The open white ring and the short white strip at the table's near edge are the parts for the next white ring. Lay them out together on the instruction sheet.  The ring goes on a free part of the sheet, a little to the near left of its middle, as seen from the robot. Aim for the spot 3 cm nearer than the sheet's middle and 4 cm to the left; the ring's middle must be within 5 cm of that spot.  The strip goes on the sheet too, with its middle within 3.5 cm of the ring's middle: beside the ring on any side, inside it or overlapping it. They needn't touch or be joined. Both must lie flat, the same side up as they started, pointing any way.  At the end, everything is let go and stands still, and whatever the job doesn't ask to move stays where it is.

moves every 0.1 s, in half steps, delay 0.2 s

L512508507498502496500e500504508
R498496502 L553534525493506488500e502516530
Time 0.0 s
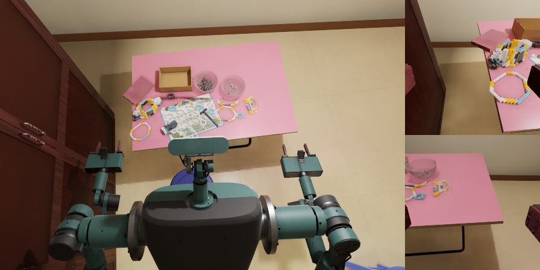C571 R606792335497536593600498504086e610770195 L393800341495534594600500505086e403784200

R498496502 L604552550487514477500e505532560
L655564568482522471500e507542591
L700564575478530471500e508544619
L735554570473538477500e509540641
L752542553471544484500e510530659
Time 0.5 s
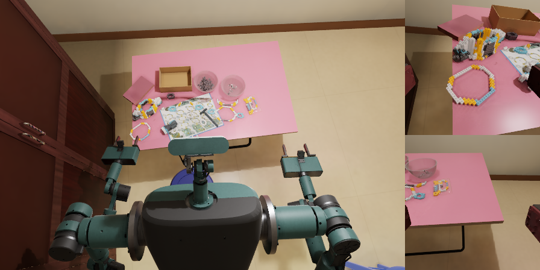C571 R606792335497536593600498504086e610770195 L417811352512543589598484494086e403791216

L745530531472548499500e511514667
L716526507473548513500e513496669
L671526493477542525500e513478663
L621528488482536535500e514466649
L573528492490528542500e513458629
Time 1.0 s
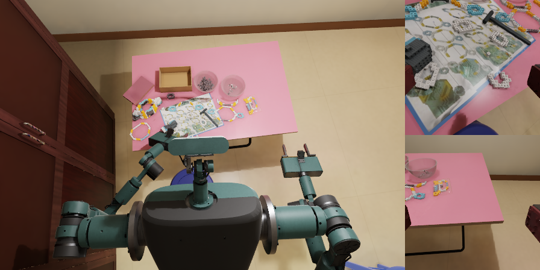C571 R606792335497536593600498504086e610770195 L476823361543565563590475464086e405795256

L534522498494520538500e513458603
L512516503496514532500e510464575
L504510502499508520500e508476544
L504504500500504508500e503492516
L504504496
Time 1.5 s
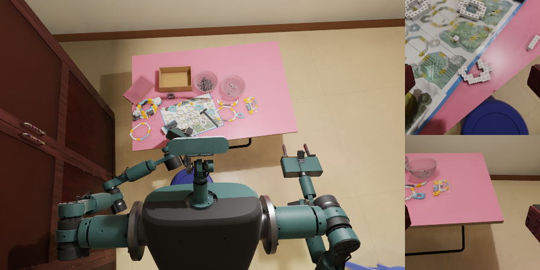C571 R606792335497536593600498504086e610770195 L489828361531581549586499449086e407786284

L504504494
L506504494
L506504494
L502502496
hold
hold
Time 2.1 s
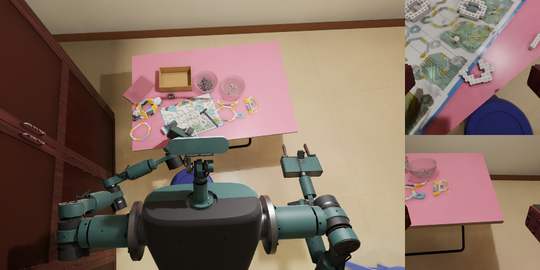C571 R606792335497536593600498504086e610770195 L489829361529582549586500448086e408785286

L504508502498498502500e508498502
L505522512492492506500e527492511
L509536519483488509500e551482523
L513540519479484511500e565472529
L515538511477482511500e567468530
L514528503479486509500e559470525
L512514499486492505500e537478516
